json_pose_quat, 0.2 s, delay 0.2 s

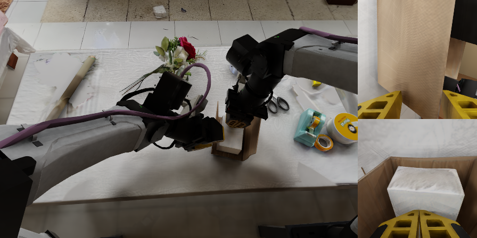R 298 -100 52, -19 20 -96, -30 -94 -14, 0. L 241 -35 80, -11 -82 -57, -1 -57 82, 38. Camera 71 76 556, 44 -5 -90, -6 -100 3
{"right": {"position": [0.298, -0.100, 0.052], "rotation": [0.085, -0.980, 0.143, 0.112], "gripper": 0.000}, "left": {"position": [0.241, -0.035, 0.080], "rotation": [0.462, 0.885, -0.030, -0.044], "gripper": 0.038}}

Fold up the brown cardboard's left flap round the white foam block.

{"right": {"position": [0.298, -0.100, 0.075], "rotation": [0.088, -0.980, 0.143, 0.109]}, "left": {"position": [0.247, -0.015, 0.115], "rotation": [0.483, 0.874, -0.047, -0.027], "gripper": 0.039}}
